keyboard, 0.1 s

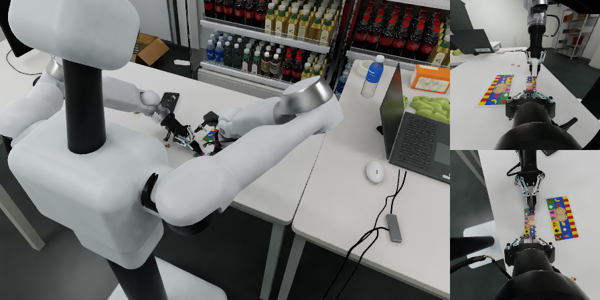R -41 963 862, -20 96 17, 67 1 74, 23. L -101 968 946, 71 50 -51, -58 0 -81, 8. Camera 978, 0 71 70, 100 0 0

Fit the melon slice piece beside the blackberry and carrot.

R> f1 x2
